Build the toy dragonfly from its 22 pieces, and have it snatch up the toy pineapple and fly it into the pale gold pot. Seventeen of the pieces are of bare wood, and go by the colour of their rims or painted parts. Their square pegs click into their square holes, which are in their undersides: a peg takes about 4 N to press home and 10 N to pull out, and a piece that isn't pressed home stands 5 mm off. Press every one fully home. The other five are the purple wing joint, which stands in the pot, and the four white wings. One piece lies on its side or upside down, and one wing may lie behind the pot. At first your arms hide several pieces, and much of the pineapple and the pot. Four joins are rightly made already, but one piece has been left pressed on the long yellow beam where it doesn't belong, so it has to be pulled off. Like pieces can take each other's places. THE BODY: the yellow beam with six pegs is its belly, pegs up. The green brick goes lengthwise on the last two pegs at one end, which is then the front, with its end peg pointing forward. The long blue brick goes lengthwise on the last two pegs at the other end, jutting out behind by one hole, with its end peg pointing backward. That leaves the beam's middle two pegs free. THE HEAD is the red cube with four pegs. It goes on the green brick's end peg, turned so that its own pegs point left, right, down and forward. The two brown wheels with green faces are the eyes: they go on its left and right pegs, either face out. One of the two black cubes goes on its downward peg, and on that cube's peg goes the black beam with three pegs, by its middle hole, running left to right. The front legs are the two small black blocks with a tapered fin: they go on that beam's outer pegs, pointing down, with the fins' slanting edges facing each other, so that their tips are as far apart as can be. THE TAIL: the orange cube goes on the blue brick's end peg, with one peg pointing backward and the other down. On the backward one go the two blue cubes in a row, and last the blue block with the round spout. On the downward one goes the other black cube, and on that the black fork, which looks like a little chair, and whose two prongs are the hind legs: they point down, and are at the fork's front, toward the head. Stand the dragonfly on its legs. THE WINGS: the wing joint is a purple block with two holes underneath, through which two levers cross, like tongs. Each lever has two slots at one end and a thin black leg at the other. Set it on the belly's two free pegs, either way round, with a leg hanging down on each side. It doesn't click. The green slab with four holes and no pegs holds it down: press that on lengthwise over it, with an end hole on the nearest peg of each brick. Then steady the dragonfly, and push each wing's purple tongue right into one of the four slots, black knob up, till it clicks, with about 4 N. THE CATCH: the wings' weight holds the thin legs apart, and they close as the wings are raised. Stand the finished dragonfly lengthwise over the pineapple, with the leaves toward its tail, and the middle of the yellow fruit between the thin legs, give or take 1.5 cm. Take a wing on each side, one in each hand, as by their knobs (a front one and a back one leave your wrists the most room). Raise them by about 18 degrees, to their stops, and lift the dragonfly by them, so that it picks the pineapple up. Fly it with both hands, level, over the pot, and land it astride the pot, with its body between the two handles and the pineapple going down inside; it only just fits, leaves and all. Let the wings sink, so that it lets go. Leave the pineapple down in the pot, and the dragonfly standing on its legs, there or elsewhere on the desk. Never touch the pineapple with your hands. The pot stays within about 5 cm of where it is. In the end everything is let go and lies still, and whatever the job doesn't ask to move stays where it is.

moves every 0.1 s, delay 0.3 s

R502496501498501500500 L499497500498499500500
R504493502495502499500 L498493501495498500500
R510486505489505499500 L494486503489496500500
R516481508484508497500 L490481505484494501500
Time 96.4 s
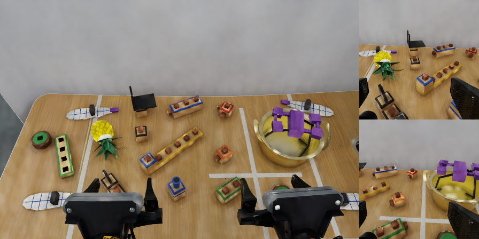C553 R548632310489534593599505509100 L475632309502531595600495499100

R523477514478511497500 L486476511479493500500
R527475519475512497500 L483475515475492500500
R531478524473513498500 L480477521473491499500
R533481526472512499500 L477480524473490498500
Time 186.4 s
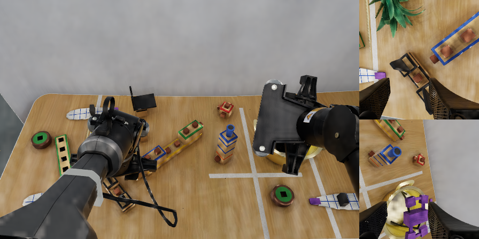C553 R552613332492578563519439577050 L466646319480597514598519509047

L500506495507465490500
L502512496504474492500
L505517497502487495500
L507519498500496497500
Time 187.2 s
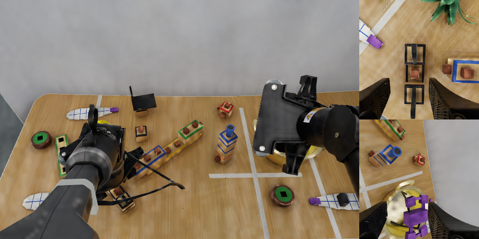C553 R552613332492578563519439577050 L465651315487598513574501567047

L503502501
L503502501
L503502501
L502502501
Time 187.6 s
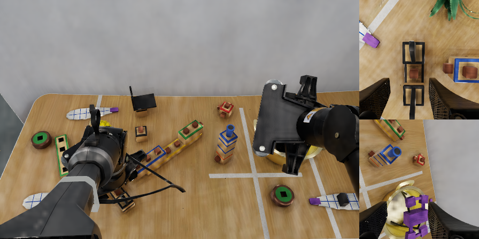C553 R552613332492578563519439577050 L465653315488598513575501566047

hold
hold
hold
hold
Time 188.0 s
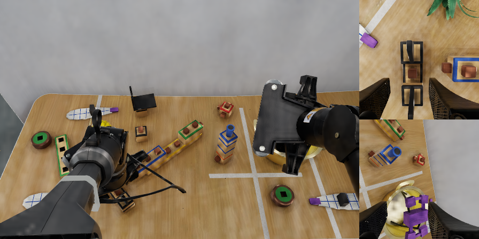C553 R552613332492578563519439577050 L466653315488598513576501565047

L500506500500500500493
L500511501500499500493
L499519502
L498523503
L497522504
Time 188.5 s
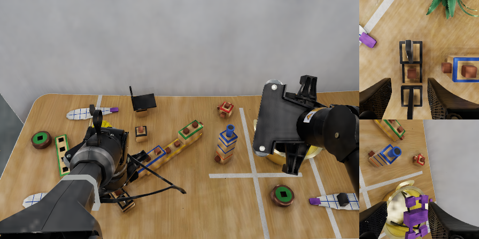C553 R552613332492578563519439577050 L466655315488598513576501565042

L495520504
L495515504
L496511503
L496506502
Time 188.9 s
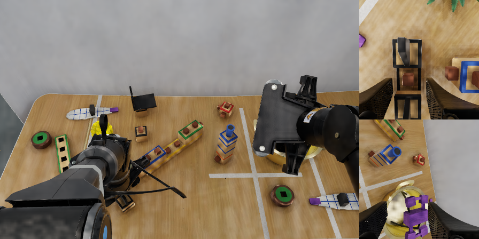C553 R552613332492578563519439577050 L467662315489599512576500565041

L497502501
L497500500
L497500500
L497500500
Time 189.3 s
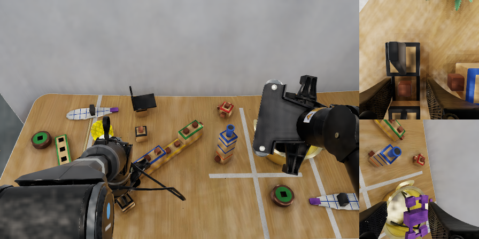C553 R552613332492578563519439577050 L466666316489599513576500565041

L497500500
L497500500500500500478
L498500500500500500478
L499500500500500500488
L500500499500500500488
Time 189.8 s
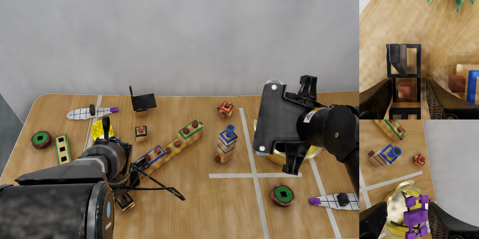C553 R552613332492578563519439577050 L466666316488598513576500565036

L500500499500500500488
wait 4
R492503501498500504500 L500497500
R484506502496499508500 L500494500
R467513503490500516500 L499488500
R452518503485500523500 L499482501
R437521500478502530500 L502472504499500500490
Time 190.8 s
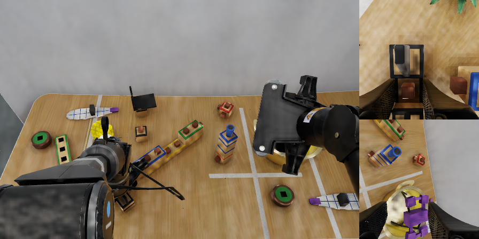C553 R552613332492578562520440577050 L465666316488598513576500566031

R428522496473503534500 L505464508499501500490
R426522491469506535500 L510456512497504499490
R427521488467508534500 L516451515496508497490
R433519486466510532500 L521454527495514496490
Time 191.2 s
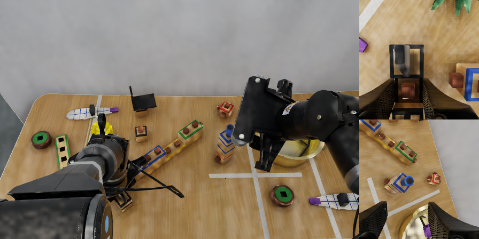C553 R537620334473583549533460585050 L465661316488599511576502565031

R437518485466511531500 L524459537496518496490
R442516485465513529500 L523476554499523497490
R445517484464513528500 L521491566501526497490
R453514486467512523500 L516505572504527499490
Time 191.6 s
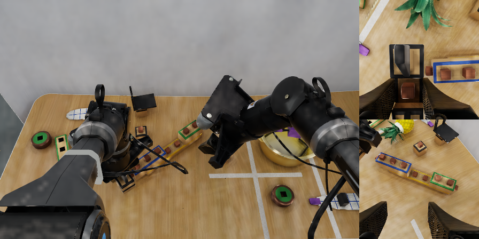C553 R515628331447581525549506587050 L469647323491599508582503558031

R460511487470511520500 L513512573506526500490
R471506490478508514500 L508515562507521500490
R479503492484505511500 L506515551507517500490
R487500493491502507500 L504512533505510500490
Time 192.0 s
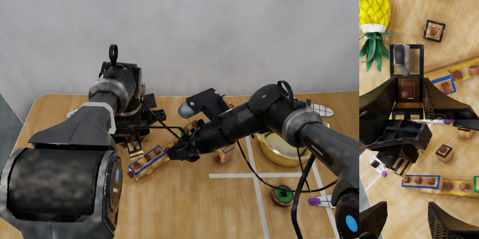C553 R500634328428569508555549567050 L474645343495599510594501533031

R492498494495500505500 L503509521504506500490
R494498494497498503500 L503504512503502500490
R495498494497498502500 L503501509503501499490
R495498494497498502500 L503499507
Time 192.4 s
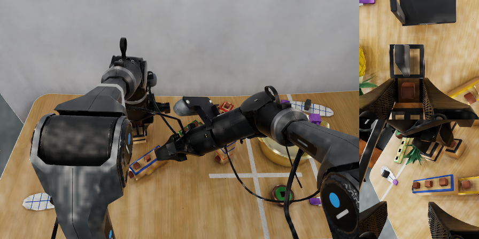C553 R495636328422563505555564554050 L476652357497599514599501515031

R495497494498498502500 L502498505
R496497495499498502500 L503498504
R497498497 L503498504
R499499499 L502498503
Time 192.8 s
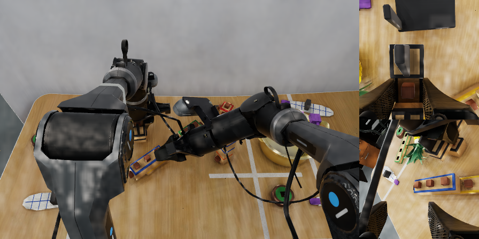C553 R494636327422562503554565553050 L476654359497599516599500514031

L502498503
L502498503
L502498503
L501498502
